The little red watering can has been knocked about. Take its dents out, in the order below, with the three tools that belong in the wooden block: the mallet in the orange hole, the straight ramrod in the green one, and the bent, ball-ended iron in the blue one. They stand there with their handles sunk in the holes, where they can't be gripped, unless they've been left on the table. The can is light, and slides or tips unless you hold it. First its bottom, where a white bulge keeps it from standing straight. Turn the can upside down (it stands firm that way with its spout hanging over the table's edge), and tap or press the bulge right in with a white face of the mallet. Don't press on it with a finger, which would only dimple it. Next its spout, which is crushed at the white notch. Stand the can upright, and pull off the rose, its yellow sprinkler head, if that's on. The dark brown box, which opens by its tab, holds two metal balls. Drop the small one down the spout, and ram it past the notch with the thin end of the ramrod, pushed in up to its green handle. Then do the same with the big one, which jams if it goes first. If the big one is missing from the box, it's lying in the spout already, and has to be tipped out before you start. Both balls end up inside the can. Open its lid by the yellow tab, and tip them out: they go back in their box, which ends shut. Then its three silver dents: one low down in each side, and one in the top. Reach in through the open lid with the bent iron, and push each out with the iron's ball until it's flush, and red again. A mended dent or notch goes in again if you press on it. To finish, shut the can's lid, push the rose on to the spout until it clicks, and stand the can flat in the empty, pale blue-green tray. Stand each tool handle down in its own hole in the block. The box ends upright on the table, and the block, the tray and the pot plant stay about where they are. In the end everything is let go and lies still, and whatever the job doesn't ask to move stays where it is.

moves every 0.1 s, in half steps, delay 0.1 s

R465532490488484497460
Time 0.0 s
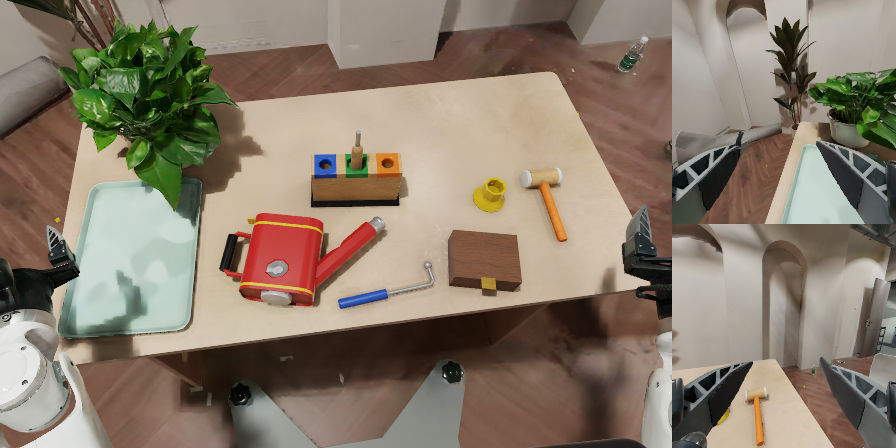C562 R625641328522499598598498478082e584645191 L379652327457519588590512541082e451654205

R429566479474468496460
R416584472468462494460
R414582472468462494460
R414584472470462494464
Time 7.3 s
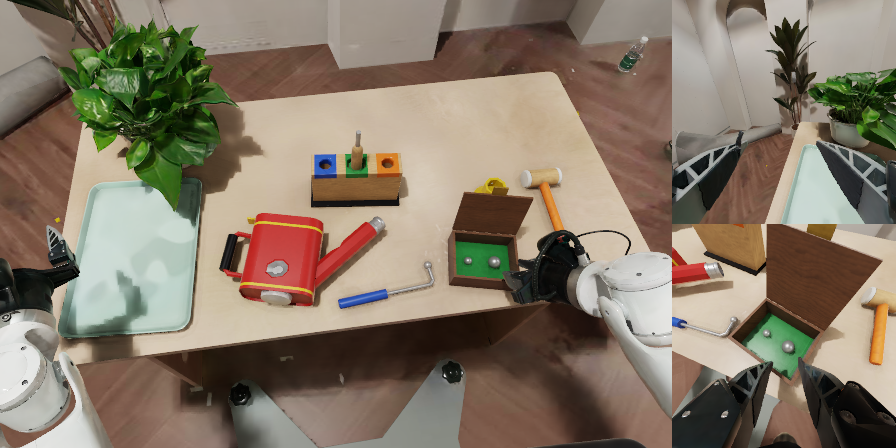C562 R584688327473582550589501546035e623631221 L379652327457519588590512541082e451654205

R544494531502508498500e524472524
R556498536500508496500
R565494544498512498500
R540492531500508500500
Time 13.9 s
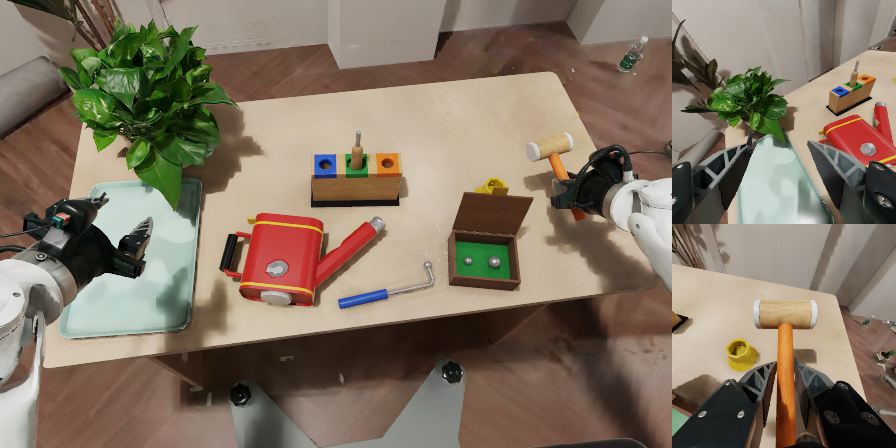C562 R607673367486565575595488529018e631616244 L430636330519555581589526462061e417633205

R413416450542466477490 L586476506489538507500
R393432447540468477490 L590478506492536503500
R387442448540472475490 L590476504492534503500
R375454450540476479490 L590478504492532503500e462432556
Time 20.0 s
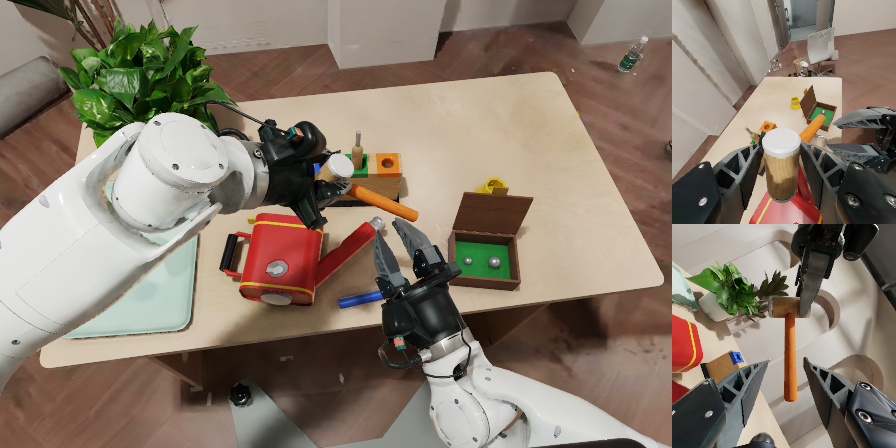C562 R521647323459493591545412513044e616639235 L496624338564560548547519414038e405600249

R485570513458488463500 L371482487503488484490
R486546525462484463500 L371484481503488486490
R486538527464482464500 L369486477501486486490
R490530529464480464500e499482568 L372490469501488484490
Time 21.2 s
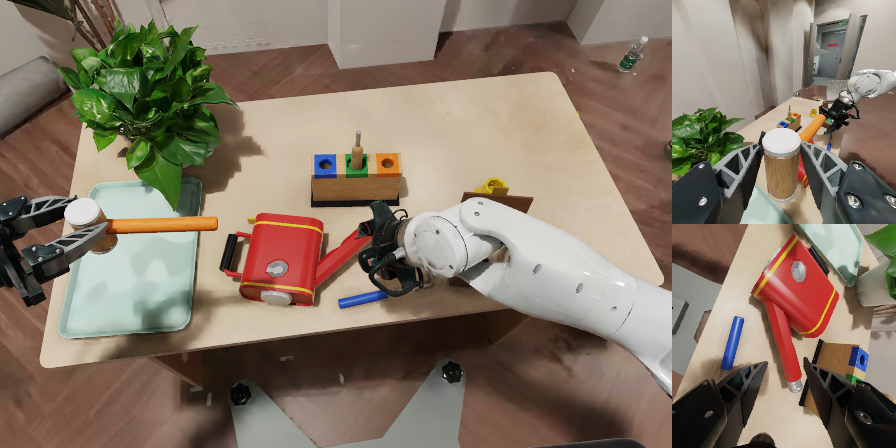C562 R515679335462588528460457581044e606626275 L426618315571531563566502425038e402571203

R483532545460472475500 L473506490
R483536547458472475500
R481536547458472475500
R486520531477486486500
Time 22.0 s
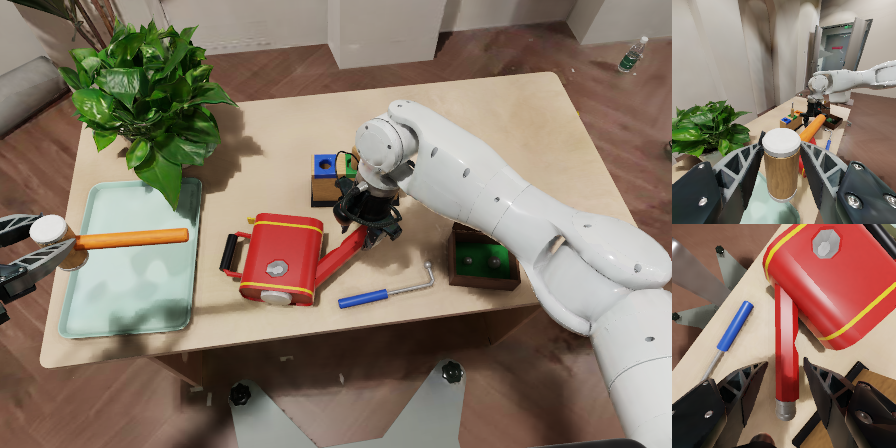C562 R511689344481597485434499575044e575616295 L420619312569531565568500427038e403569201

hold
hold
R498522502498498502514
R496538502498496504514
R494542498496496502508
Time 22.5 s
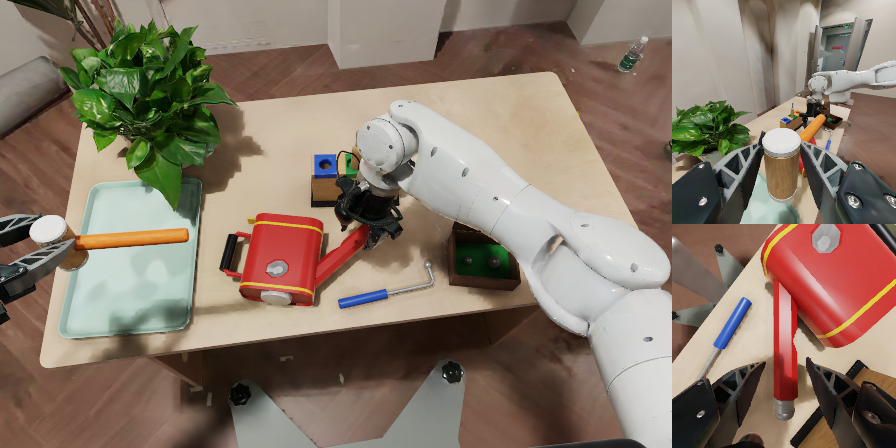C562 R511691346480597485433498574053e574616295 L420619312569531565568500427038e403569201

R494524496
R492518495e492490505
R492520495e496490506
R500518498
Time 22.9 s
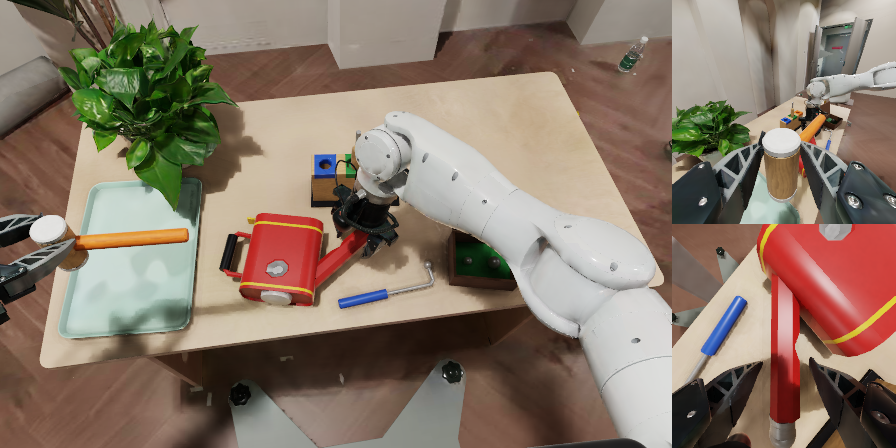C562 R510697345480596483433499574057e571617295 L420619312569531565568500427038e403569201

R496514498
R494516496
R494518494
R494516494
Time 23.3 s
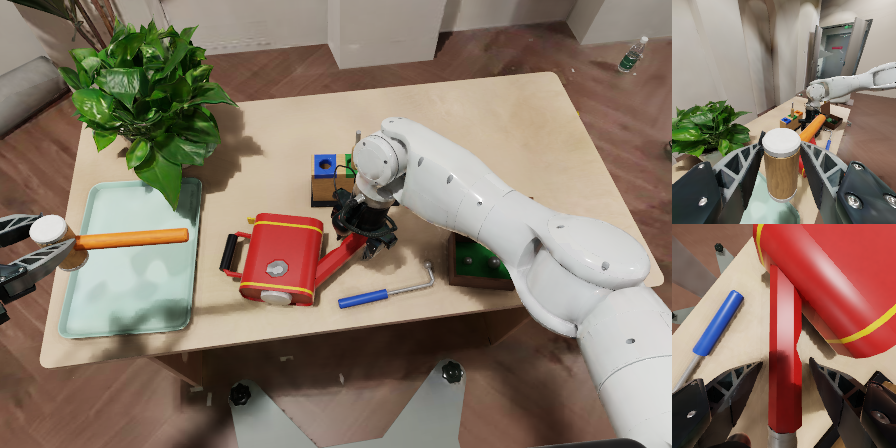C562 R510700345480597483433499574057e570617295 L420619312569531565568500427038e403569201

R496512496
R496508496e498492504
R498504498e500490504
R502498502
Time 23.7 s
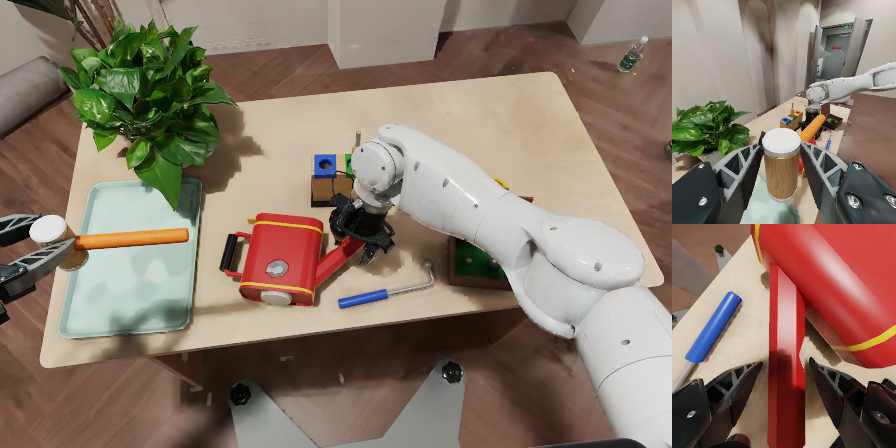C562 R509702344480596483432499574057e569617295 L420619312569531565568500427038e403569201

R500498502
hold
hold
R498500500500500502460
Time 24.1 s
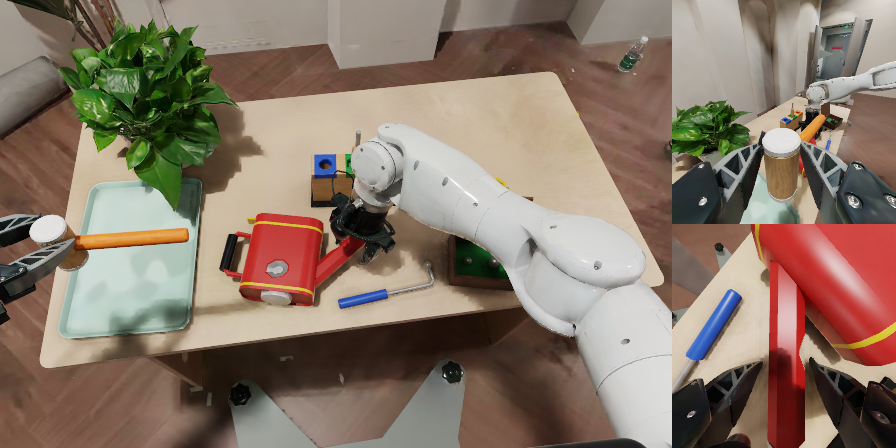C562 R509701344480597483432499574057e569617295 L420619312569531565568500427038e403569201

R498500500500500502460
R502500500500500500460
R500500500500500500468
R500500500500500500468
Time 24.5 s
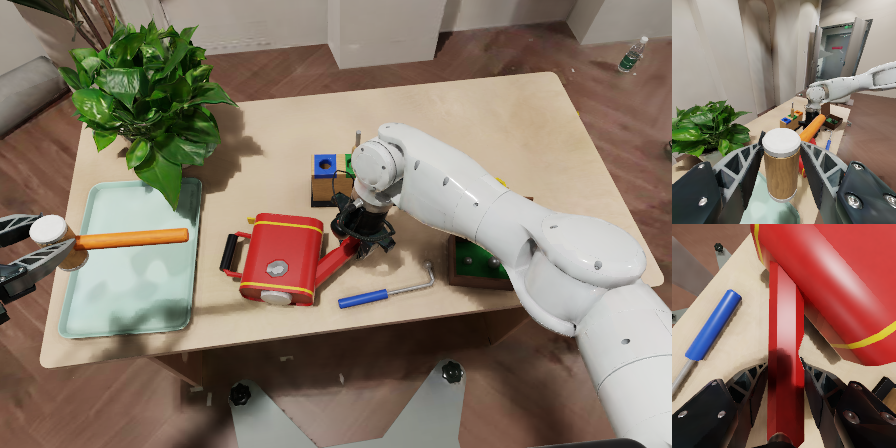C562 R509701344480596483432499574033e569616295 L420619312569531565568500427038e403569201

R500500500500500500468
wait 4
R498484498500500504490
R496470496499500510490
R494462496497500514490
R494458498499500514490
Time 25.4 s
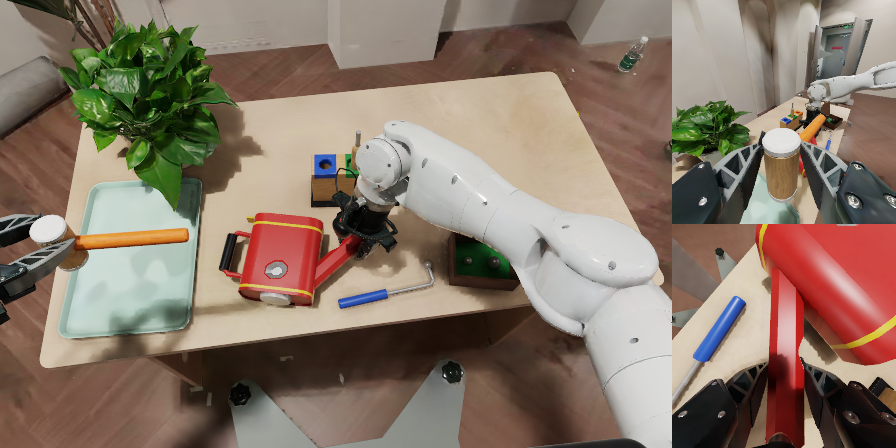C562 R509698343476595482432497573033e572616295 L420619312569531565568500427038e403569201

R494472500499500508490
R496488502
R496496502
R494494502
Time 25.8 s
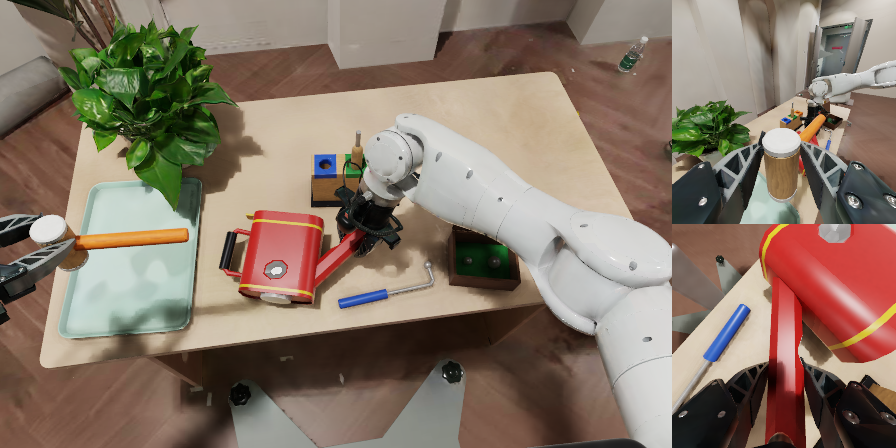C562 R509695343473594481432495574033e576616295 L420619312569531565568500427038e403569201

R494494502
R494494502
R496496502
hold
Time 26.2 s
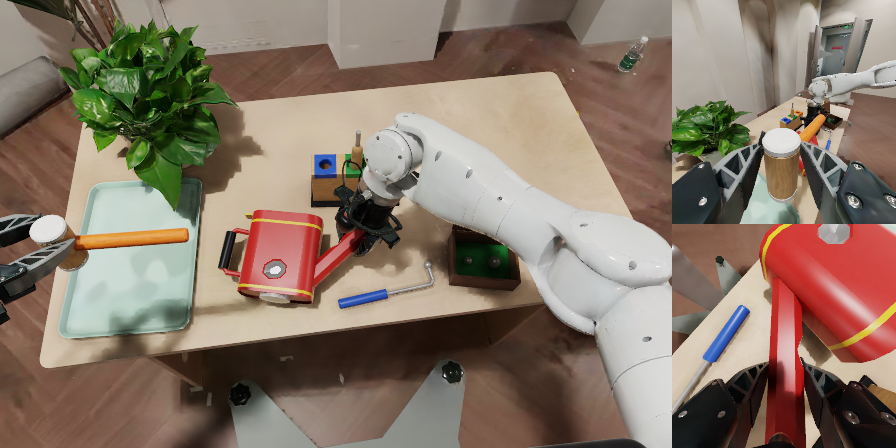C562 R508694343472594481432495574033e576615295 L420619312569531565568500427038e403569201

hold
hold
R500494496520498507490
R503486492537496516490
R513486481541494519490
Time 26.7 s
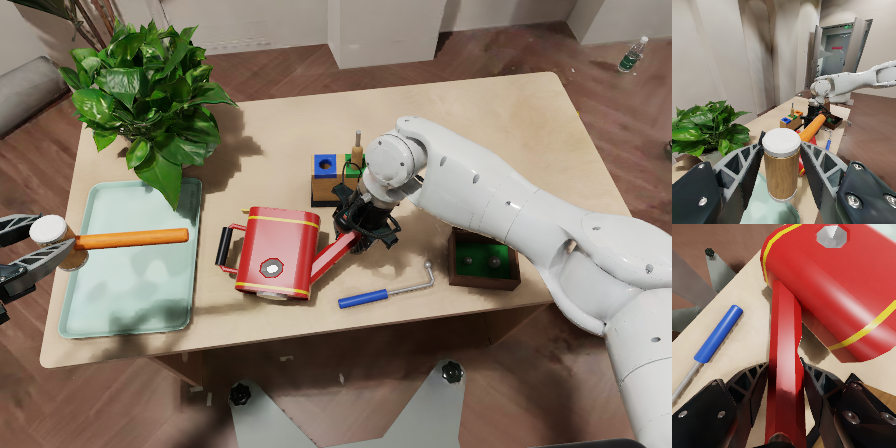C562 R507692344468594491433484572033e581616293 L420619312569531565568500427038e403569201

R515486479539494517490
R514484477539494517490
R514486475541494517490
R514490473539496517490
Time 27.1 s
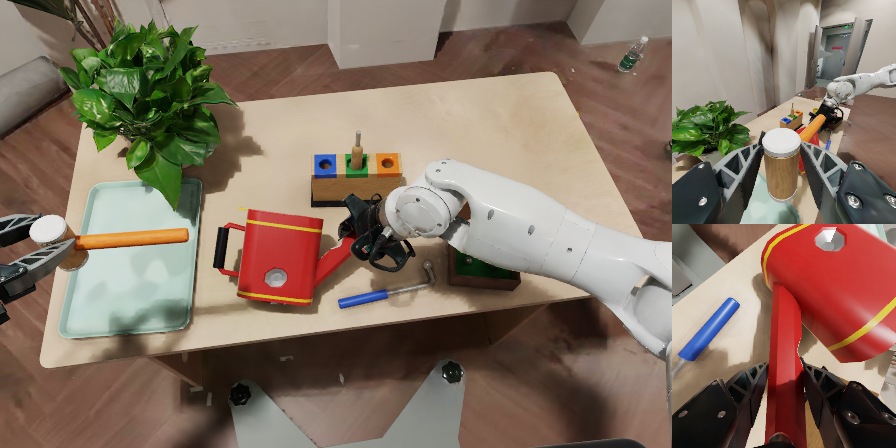C562 R508688342455587518434454559033e601617285 L420619312569531565568500427038e403569201

R514490471539496517490
R514490473539494517490
R514492471539494517490
R507486458526498528490e546514437
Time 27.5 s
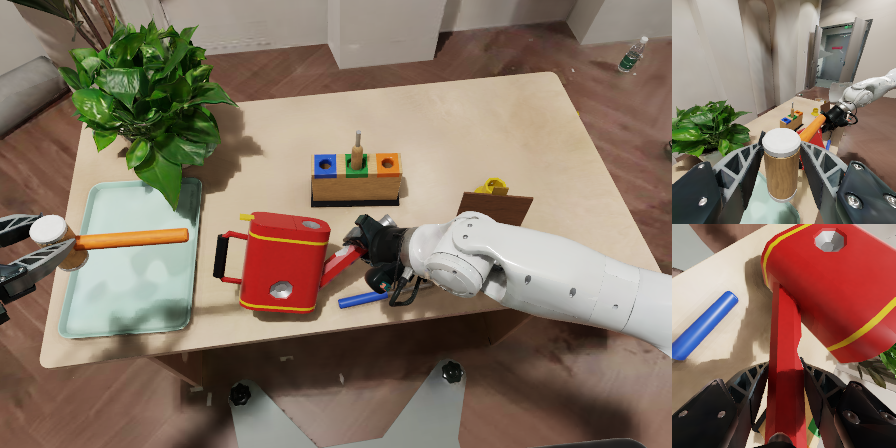C562 R509683338443571542440430538033e613619274 L420619312569531565568500427038e403569201

R500478444512498537490e544512435
R494472439493500544490
R490470439483500545490
R488468443479500545490
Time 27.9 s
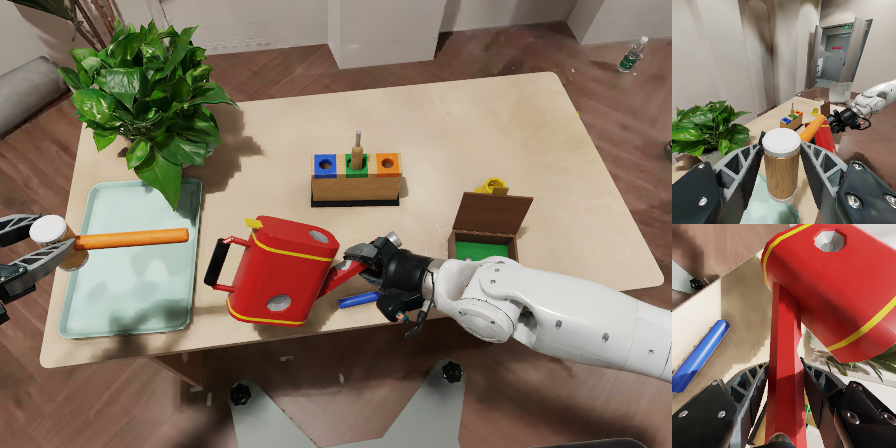C562 R508677328426550544463414534033e621620264 L420619312569531565568500427038e403569201

R486472443477498545490
R485476447475498544490
R485480447473498542490
R485486451471496540490
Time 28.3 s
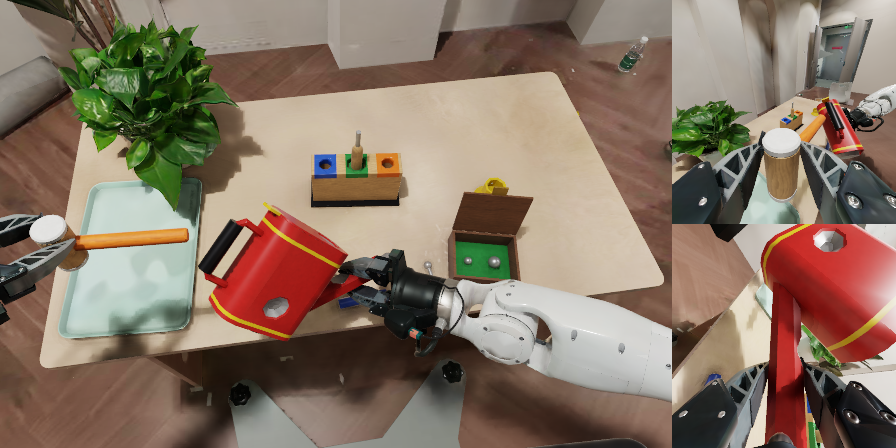C562 R504670317411529536492413549033e624621258 L420619312569531565568500427038e403569201

R483488451469496540490
R483490455467496540490
R479492453465494540490e487532479
R479498455464494536490e483536481
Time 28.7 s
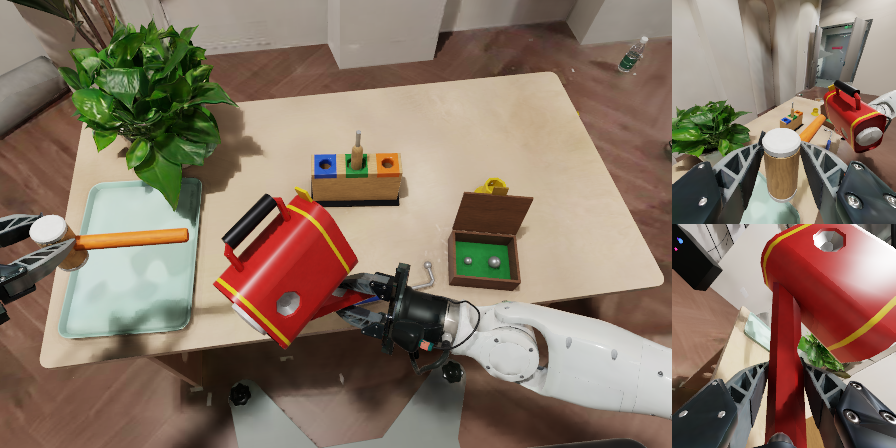C562 R500666308405508529514428568033e623624255 L420619312569531565568500427038e403569201

R479500456462494536490
R479504458462492534490
R479508458462490532490
R477512460460490531490
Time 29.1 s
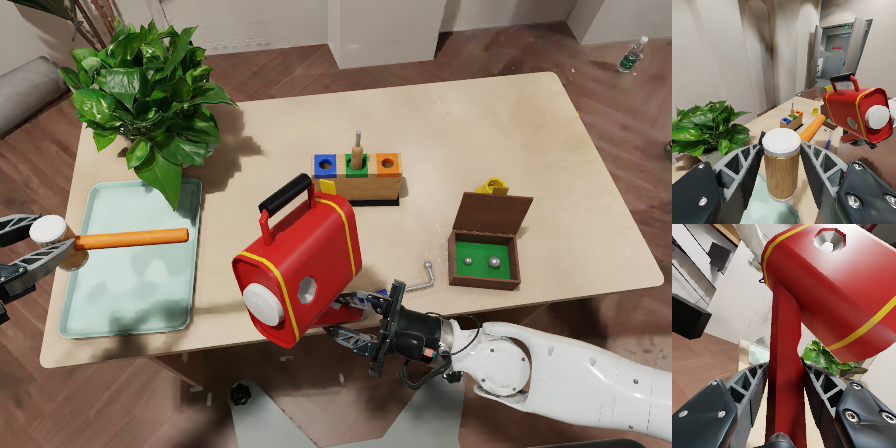C562 R497665301404490525526455585033e619631253 L420619312569531565568500427038e403569201

R477514460458488529490
R474518462458486527490
R476518464458486525490
R474522468458486523490e466534494
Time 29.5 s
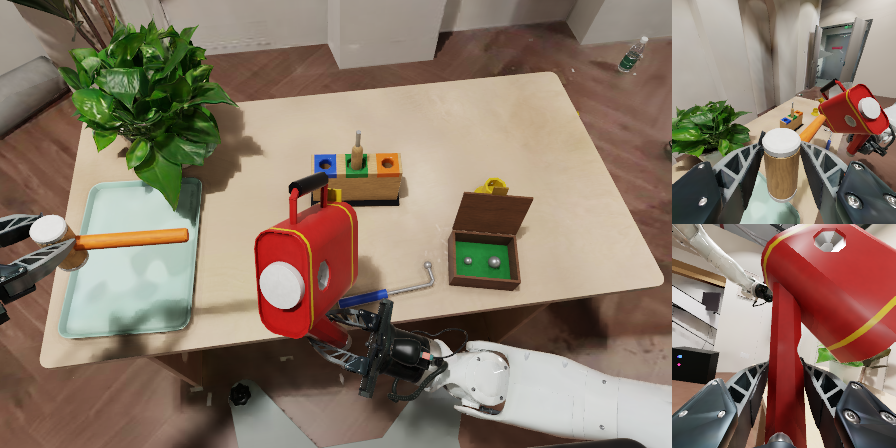C562 R492668294406476523525494597033e612637253 L420619312569531565568500427038e403569201

R474524468458484521490e463534489
R476528470456484521490
R476532470457482519490
R474536472457480515490
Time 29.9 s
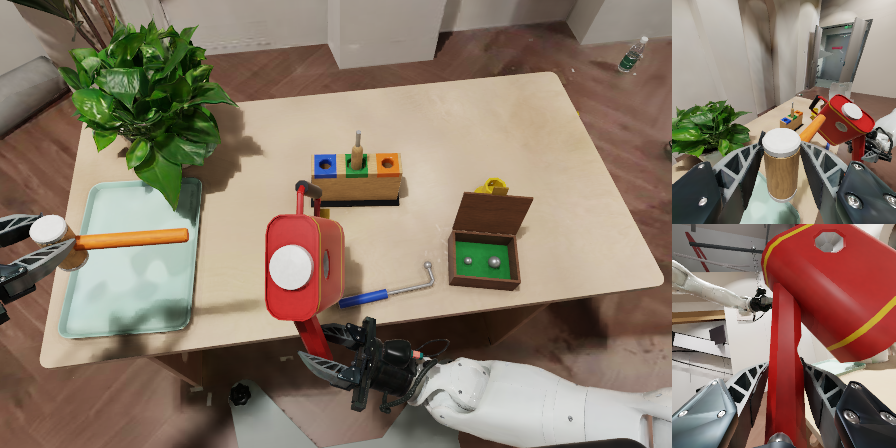C562 R488673290408469522514525596033e606643253 L420619312569531565568500427038e403569201

R472538476455480515490e457534477
R472542476455478513490e452538469
R475548478455480513490
R483552485471486508490
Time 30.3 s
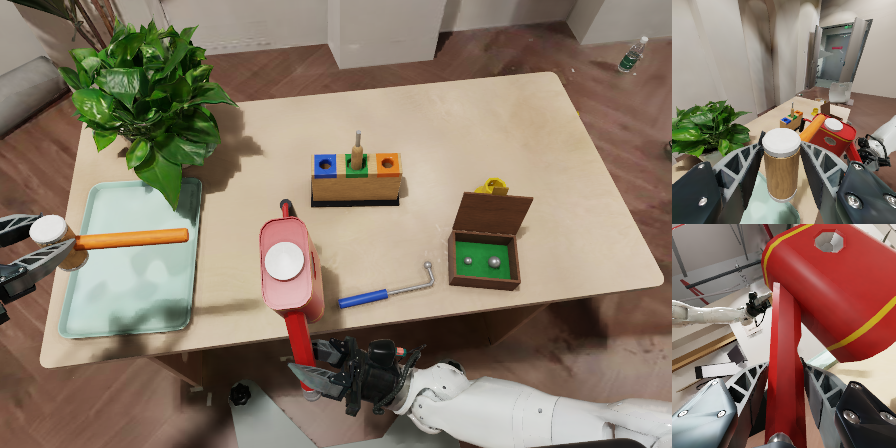C562 R483681286408466519496556583033e597649251 L420619312569531565568500427038e403569201

R487554489486494503490
R493532491494498500490
R495510492
R499498492
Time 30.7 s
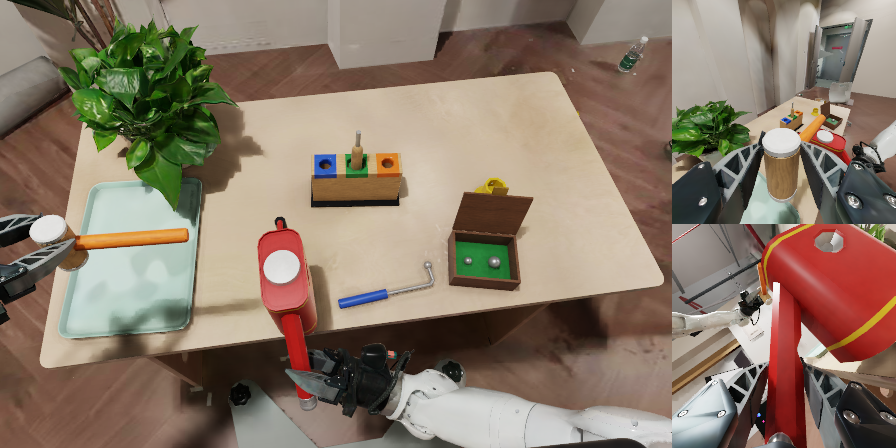C562 R482689285408466519492565576033e590652250 L420619312569531565568500427038e403569201

R499498492
R499498490
R499498492
R499498492
R500500494
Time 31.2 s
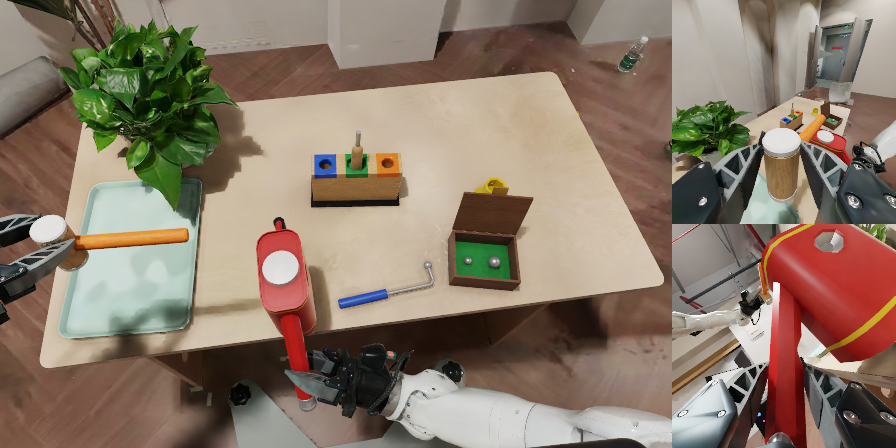C562 R481689285408466519492564576033e590652249 L420619312569531565568500427038e403569201

hold
hold
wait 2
R500506500500500502490
R500512500500500504490
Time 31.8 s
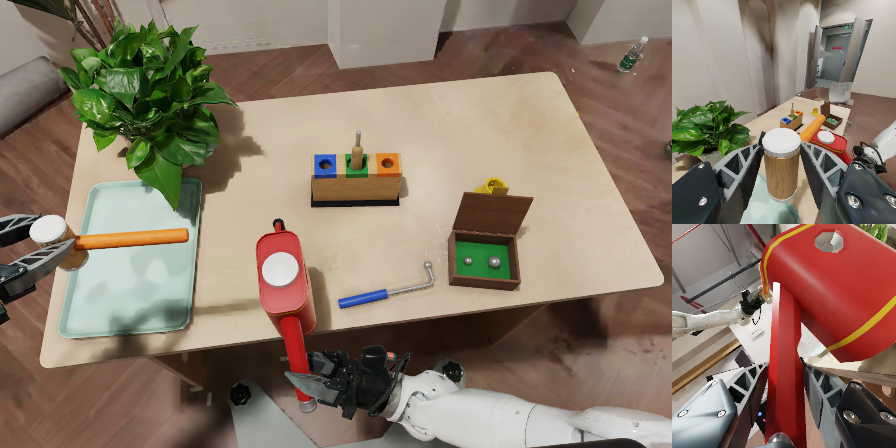C562 R481689284408466518491564576033e590652249 L420619312569531565568500427038e403569201

R500512504
R500512504500502504490
R502512504500502506490
R500512504
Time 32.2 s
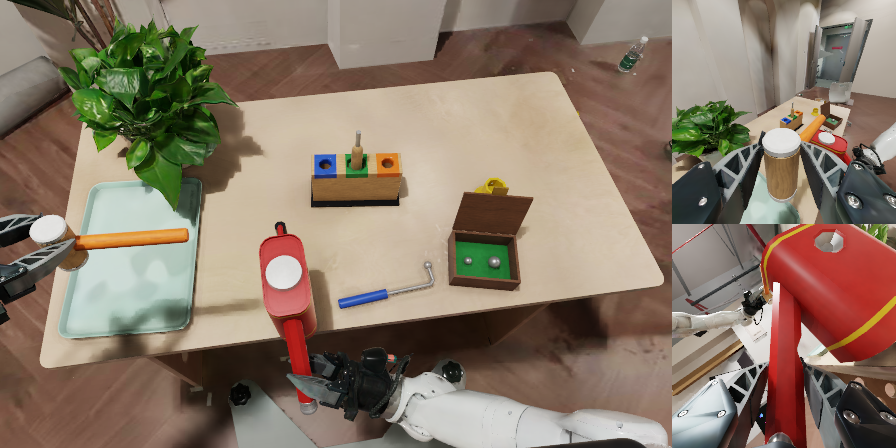C562 R482691284409463518489564576033e586653249 L420619312569531565568500427038e403569201

R498512504
R500512504500502502490
R500512504
R498512504
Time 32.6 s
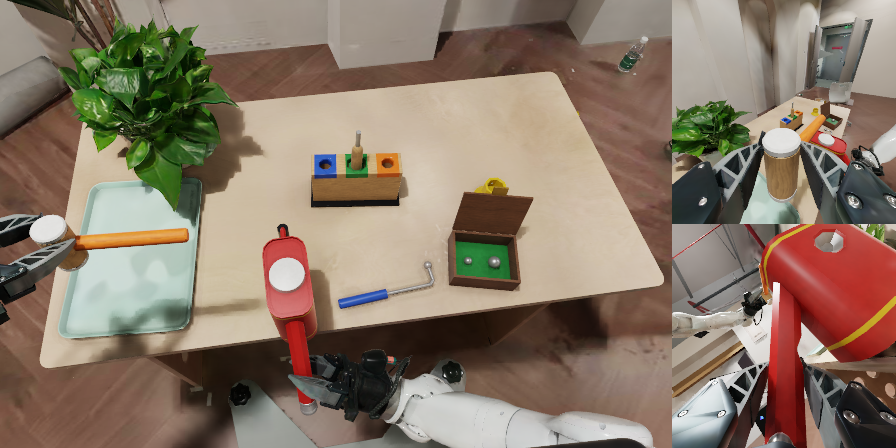C562 R482694284409462518488564576033e582655248 L420619312569531565568500427038e403569201

R498510504
R498510504
R500510504
R500512504
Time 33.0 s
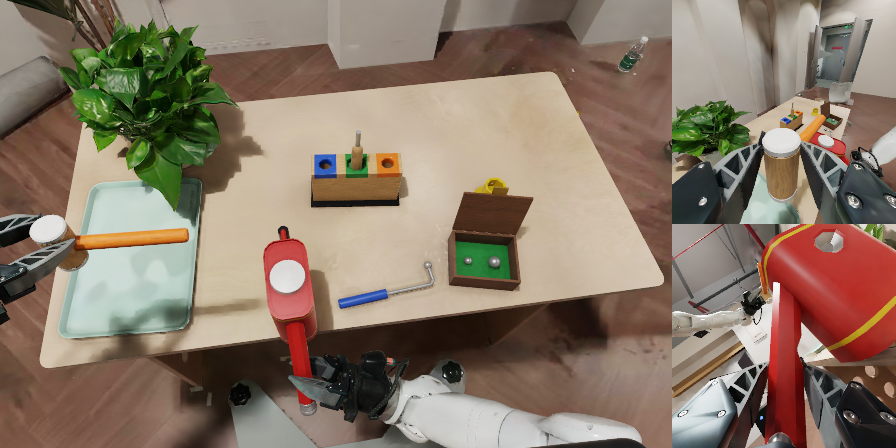C562 R482695284410461518488564576033e580655248 L420619312569531565568500427038e403569201

R500500500500500500490
R500500500
hold
hold
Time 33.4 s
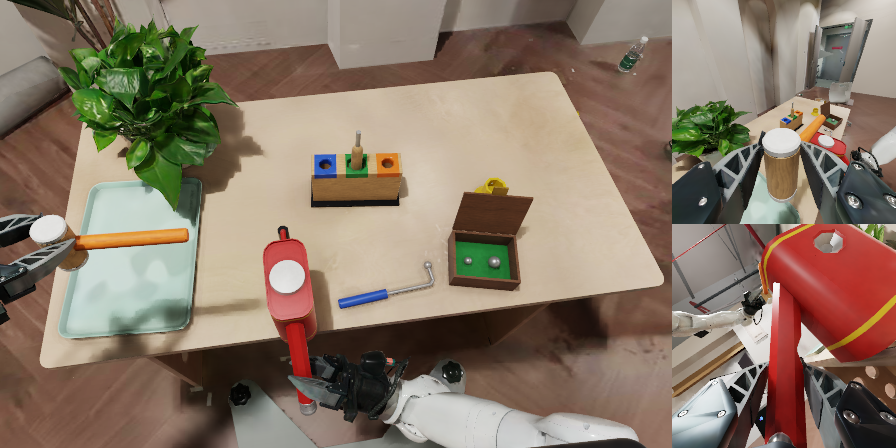C562 R482696284410461518488563576033e579655248 L420619312569531565568500427038e403569202

hold
L552516503502512498490
L604532507502524496490
L634542507501530492490
L632538507502530494490
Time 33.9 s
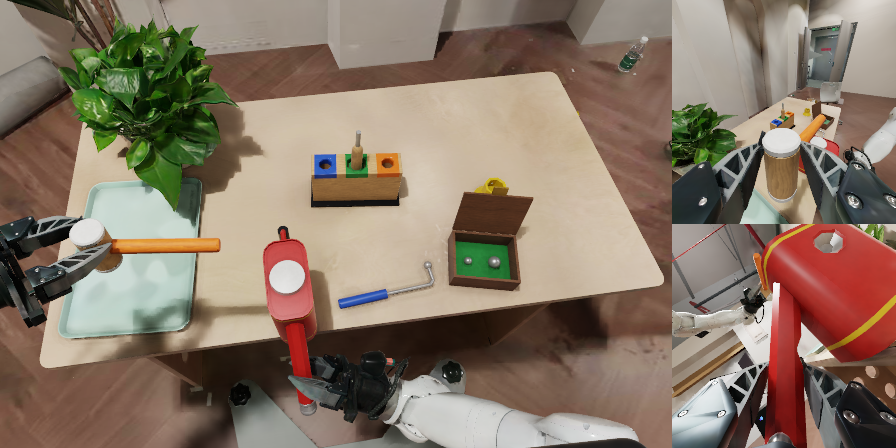C562 R482696284410461518488563576033e579655248 L432623312576530557560500420038e402572205

L632538507502530494490
L630536509503530492490
L630538507503528492490
L630538507503528492490
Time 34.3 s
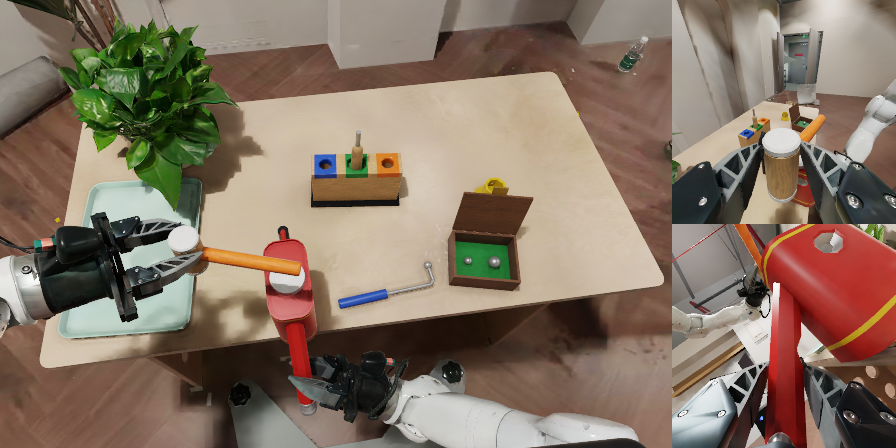C562 R482696284410461518488563576033e579655248 L459631314588526541542499409038e398582215

L628540507503528492490
L624544508503526492490
L574554507500516496490
L530564502500506498490
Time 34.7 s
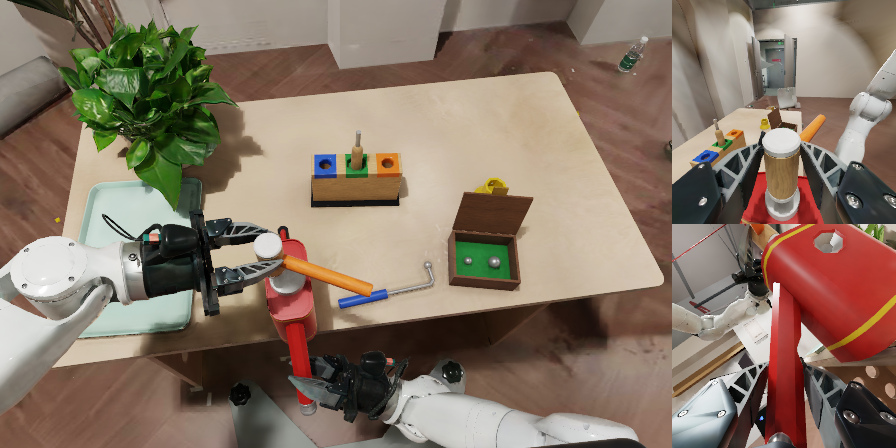C562 R482696284410461518488563576033e579655248 L483640315595521524525500403038e398597228

L504542502e508530507
L502516500e504518498
L500496504
hold
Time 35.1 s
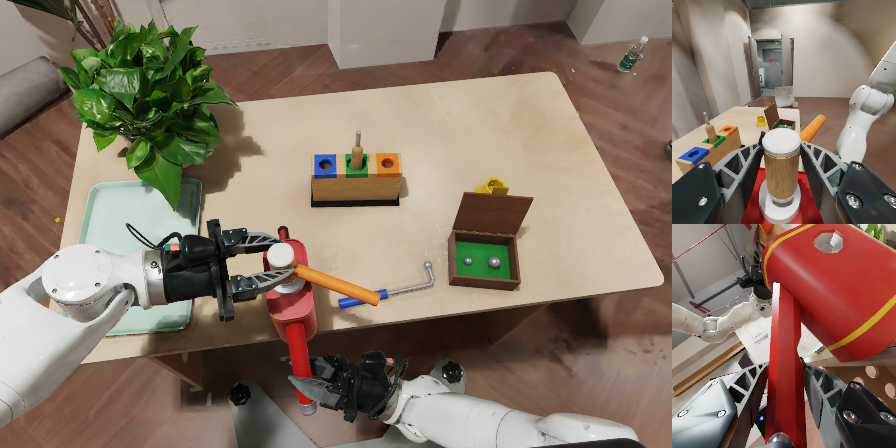C562 R482696284410461518488563576033e579655248 L485647315595521523523500403038e400602231

hold
hold
L502508502
L502514504
L502518504
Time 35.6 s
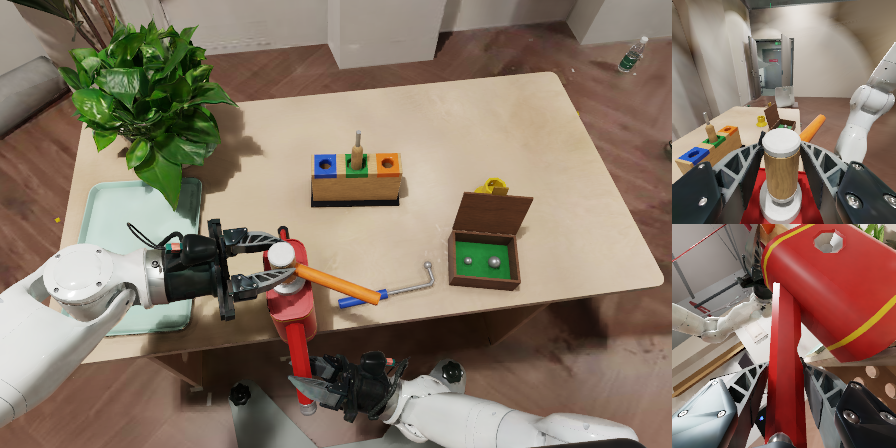C562 R482696284410461518488563576033e579655248 L485648316595521523523500403038e400603231

L502516502
L500516502
L498514502
L500516500
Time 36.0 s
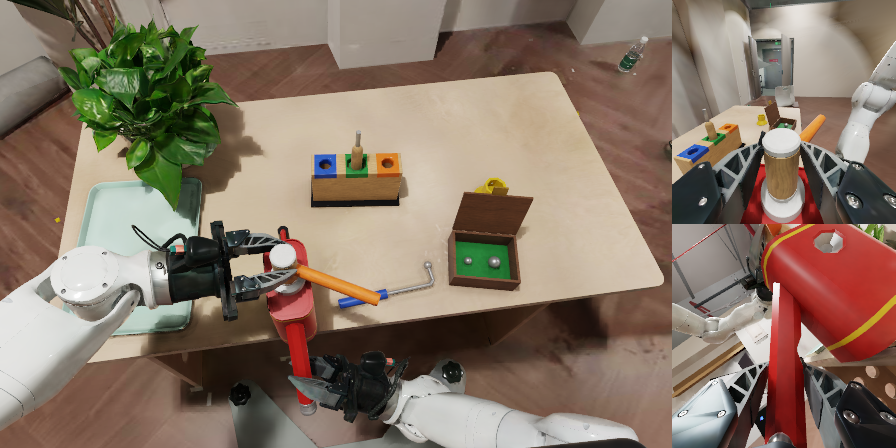C562 R482696284410461518488563576033e579655248 L485650316595520523523500403038e401605232

L498520498
L498524496
L496528496
L496534494
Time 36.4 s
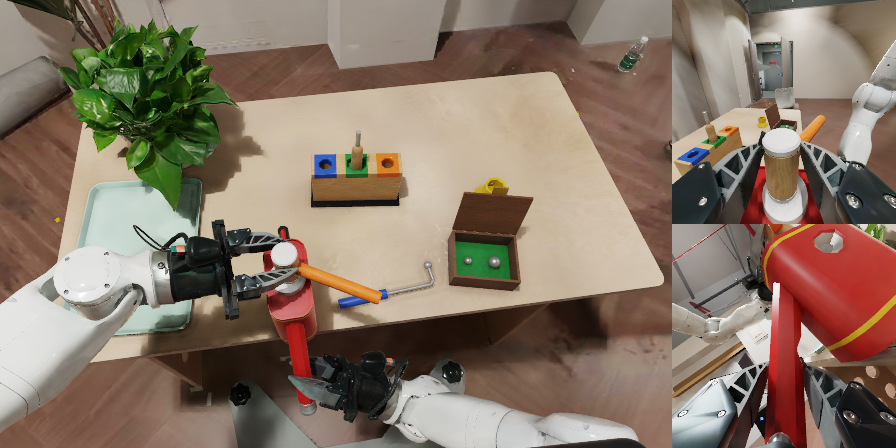C562 R482696284410461518488563576033e579655248 L486651317596518523523501403038e401606233

L496536494
L496536494
L496536494
L496536494
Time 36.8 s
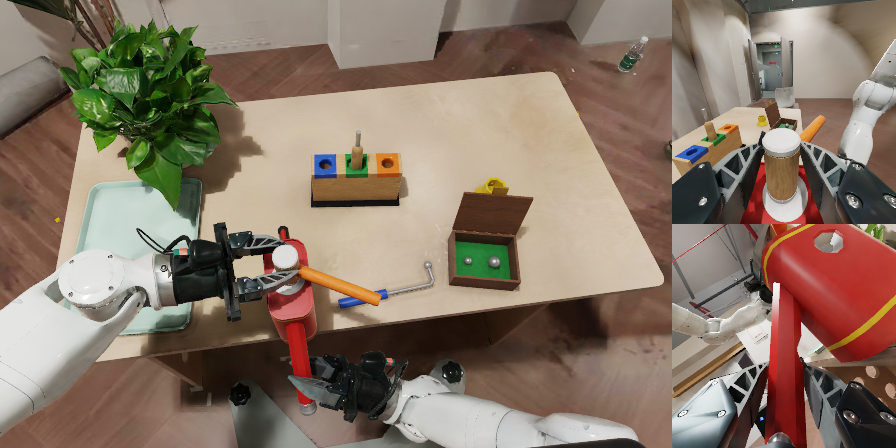C562 R482696284410461518488563576033e579655248 L486653317596518523523501403038e401607233

L495538492496500504490
L500500500500500500490
L500500500500500500490
L500504498
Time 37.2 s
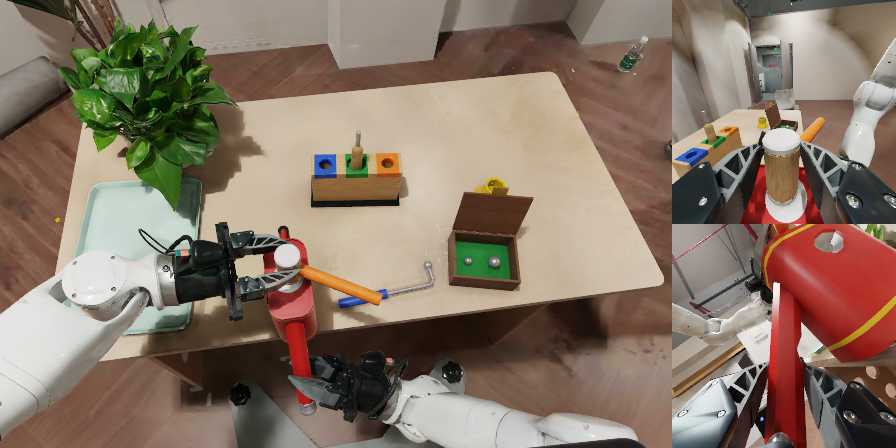C562 R482695284410460518488563576033e579655248 L486653318596517523523502403038e402608234

L498504500
L498504500
L500476502502500502490
L504450506502500504490
L527440540521496521490
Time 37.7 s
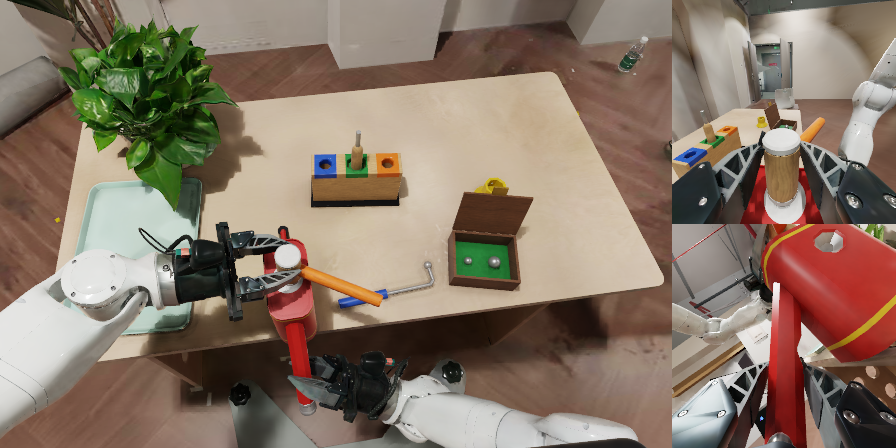C562 R482696284410461518488563576033e579655248 L487651317596518523523502403038e402607234

L549452569536494536490
L565454578539498541490
L567462579539500543490
L567464579537502543490
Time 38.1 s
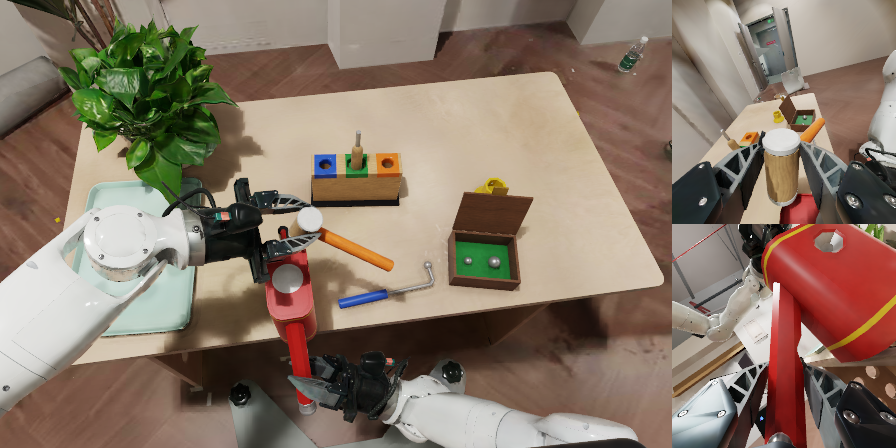C562 R482696284410461518488563576033e579655248 L497643333585540534520534408038e404607243

L567468579535504542490
L565472578533506546490e554516596
L565478578531508548490e563504602
L567476581529510546490
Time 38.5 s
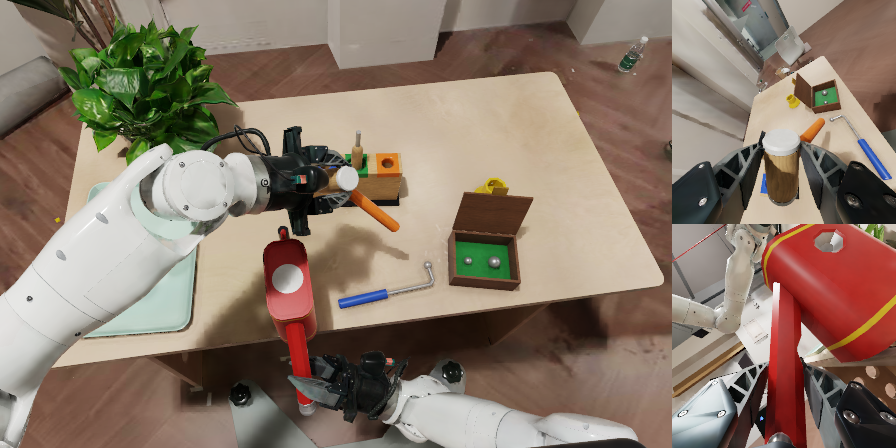C562 R482696284410461518488563576033e579655248 L508640348571557542503556417038e412609259

L563484580527512548490
L563490580523512552490
L561494580520512553490
L561496580517516553490
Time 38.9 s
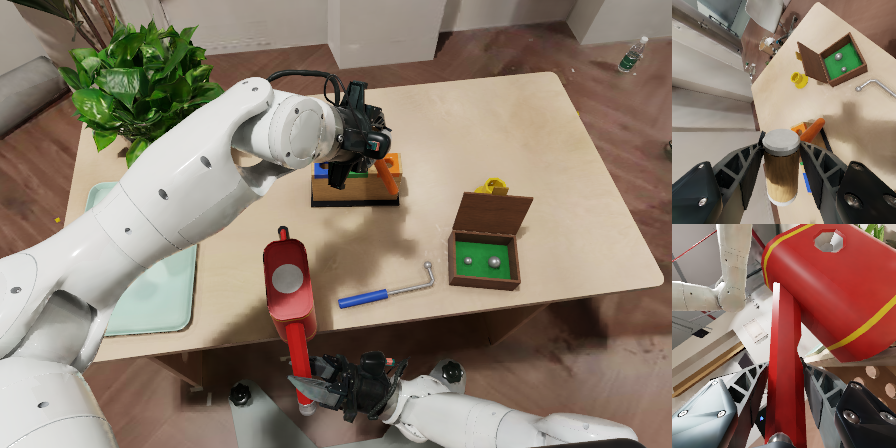C562 R482696284410461518488563576033e579655248 L522638366548573549469566432038e433601281

L559500582515518553490
L542516565511512539490
L525536542506506526490
L505530522503502514490
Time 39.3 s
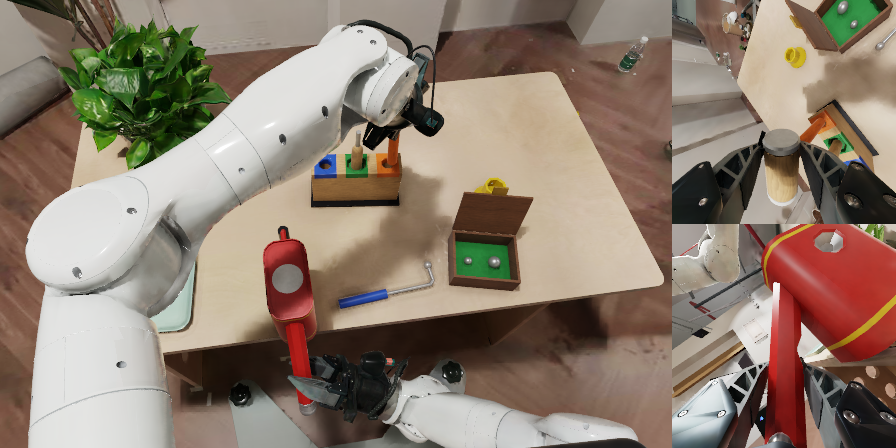C562 R482696284410461518488563576033e579655248 L532640378532580551446559440038e451593291

L501504508
L498494506
L498494504
L498496502
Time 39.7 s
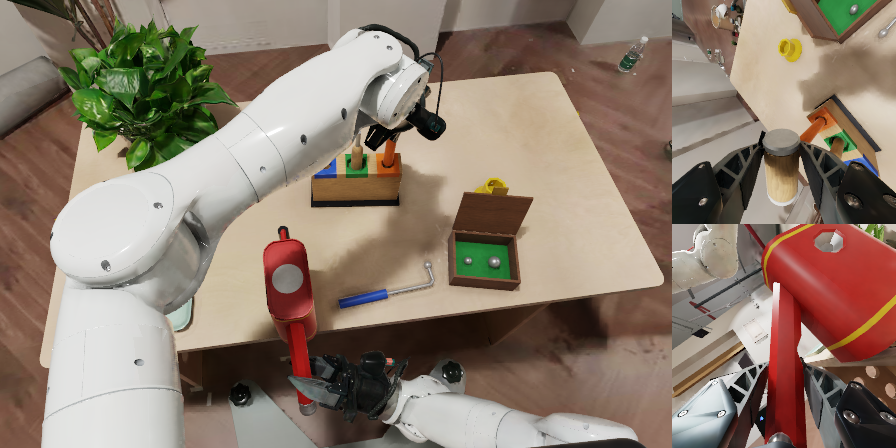C562 R482696284410461518488563576033e579655248 L532643379529581551443558441038e455593292

hold
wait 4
L498504502502500498490
L498510504504500496490
L498514500
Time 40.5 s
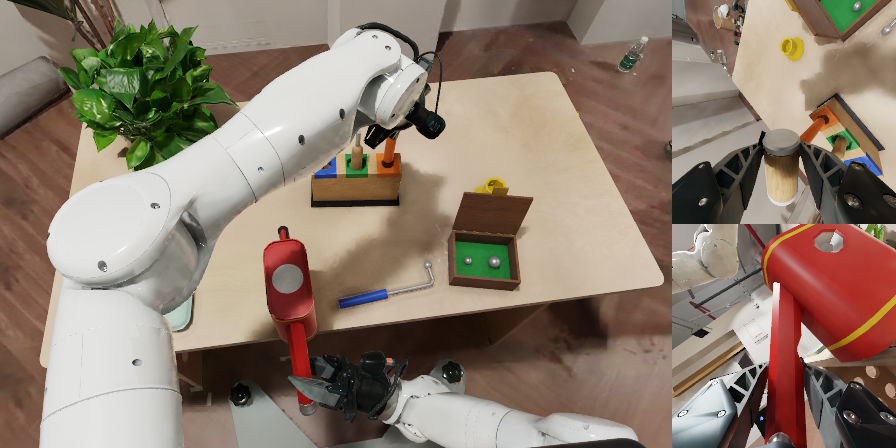C562 R482696284410461518488563576033e579655248 L532642380530580553444559443038e454593292

L500518496
L500516498
L500516498
L500500500
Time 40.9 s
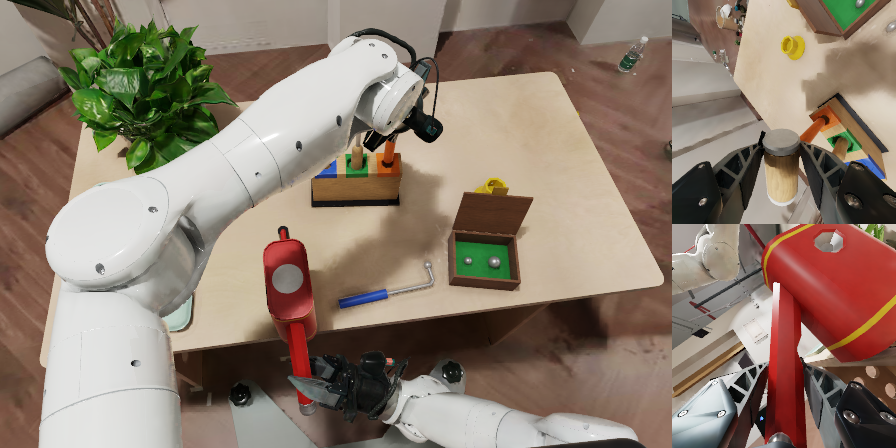C562 R482696284410461518488563576033e579655248 L532643380531579553444560443038e453594292

L500500500500500500490
hold
hold
hold
